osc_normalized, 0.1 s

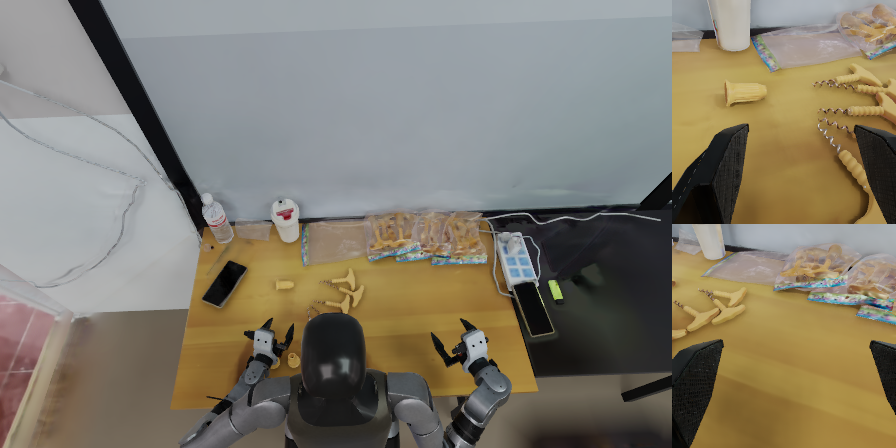R 170 -277 181, 89 38 -26, 39 -92 -2, 82. L 230 157 98, 92 -32 -22, -31 -95 7, 59. Camera -163 -10 1152, 57 1 -82, -2 -100 -2

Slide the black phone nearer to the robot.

[0.000, 0.000, 0.000, 0.000, 0.000, 0.000, -1.00, 0.025, 0.027, 0.001, -0.004, 0.011, 0.015, -0.46]
